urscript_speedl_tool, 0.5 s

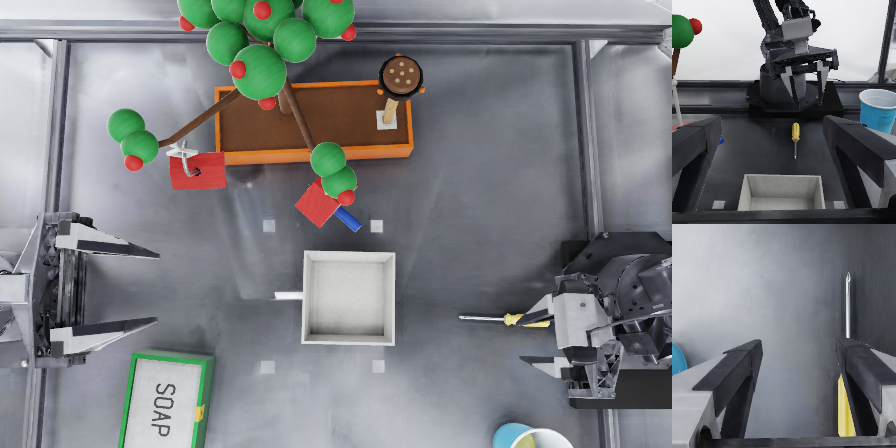R 273 771 -52, -58 80 -14, 1 18 98, 41. L -178 562 14, 100 -2 2, 2 -2 -100, 57. Camera 883, 2 99 14, 100 -2 0

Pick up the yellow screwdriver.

speedl(in_tool([-0.112, 0.048, -0.009, -0.28, -0.40, -0.08]), a=5) # right
rq_move(76) # right
speedl(in_tool([0.000, 0.000, 0.000, 0.00, 0.00, 0.00]), a=5) # left
rq_move(0) # left
